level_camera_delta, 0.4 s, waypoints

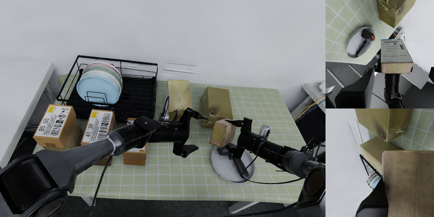R 297 592 368, -49 51 71, -12 76 -63, 73. L 175 538 326, 85 42 30, 17 -77 61, 99. Camera 765, 8 79 61, 99 -11 0

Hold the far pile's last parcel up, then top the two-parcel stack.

R484491496504500507460 L501500501500500500501
